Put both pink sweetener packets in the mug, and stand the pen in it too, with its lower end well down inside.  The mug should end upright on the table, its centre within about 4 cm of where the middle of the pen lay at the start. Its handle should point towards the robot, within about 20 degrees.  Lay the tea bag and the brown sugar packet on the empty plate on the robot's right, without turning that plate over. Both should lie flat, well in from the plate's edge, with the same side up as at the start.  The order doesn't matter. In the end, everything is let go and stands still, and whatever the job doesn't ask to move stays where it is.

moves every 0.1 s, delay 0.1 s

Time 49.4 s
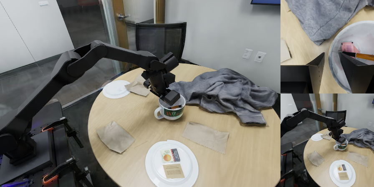C538 R520616384527594521560501420030

R496475498
R490460495
R485453492
R477459488
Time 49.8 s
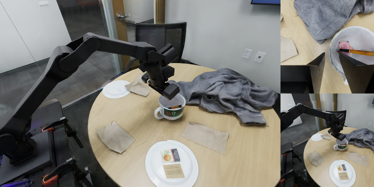C538 R516602382528594521560501420030

R472467485
R475479486
R482484490
R491491496
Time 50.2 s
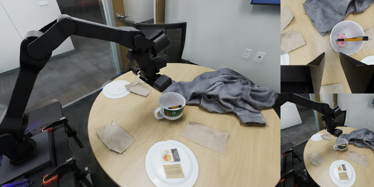C538 R507591377528594521560501420030

R497497499
hold
hold
hold
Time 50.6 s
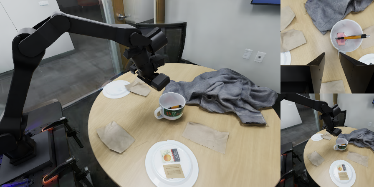C538 R507591377528594521560501420030

hold
hold
hold
hold
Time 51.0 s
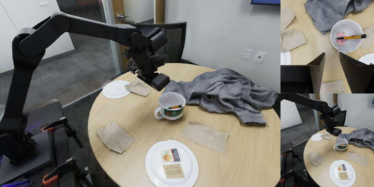C538 R507591377528594521560501420030

hold
hold
hold
hold
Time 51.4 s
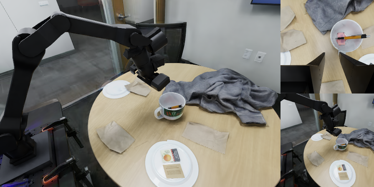C538 R507591377528594521560501420030

hold
hold
hold
hold
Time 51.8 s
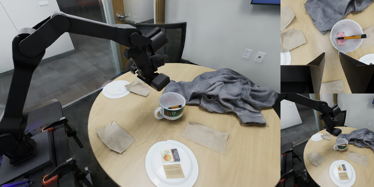C538 R507591377528594521560501420030

done
